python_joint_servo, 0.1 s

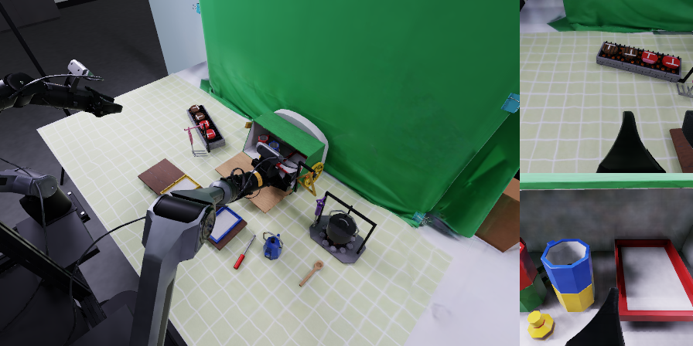R joints 32 136 -87 56 -35 -39, 574 -78 67, 93 1 -36, 1 -100 0, 70. L joints 27 52 -34 -42 32 53, 275 353 221, 81 3 -58, 3 -100 0, 45. Camera 125 -444 698, 45 48 -75, 74 -68 0
right.servo_j([0.550, 2.374, -1.522, 0.982, -0.604, -0.682])
right.gripper.move(0.070)
left.servo_j([0.478, 0.913, -0.601, -0.727, 0.554, 0.925])
left.gripper.move(0.045)

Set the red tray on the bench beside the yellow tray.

right.servo_j([0.585, 2.305, -1.376, 0.938, -0.668, -0.601])
right.gripper.move(0.061)
left.gripper.move(0.044)
